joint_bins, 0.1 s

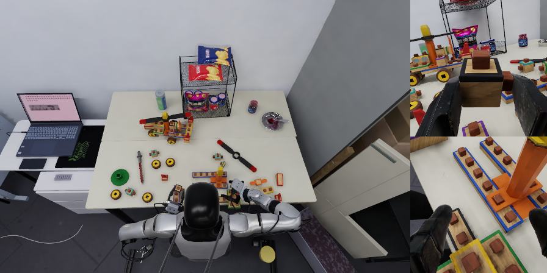R joints -6 -98 42 -32 58 -9 16, 205 -127 88, 40 72 -57, 87 -49 0, 70. L joints -1 62 -69 -17 6 -40 67, 195 116 112, 93 -29 20, -26 -95 -17, 42. Camera -157 8 1169, 53 -2 -85, -1 -100 2

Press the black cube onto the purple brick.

128 128 128 128 128 128 128 214 131 125 131 128 127 129 127 0
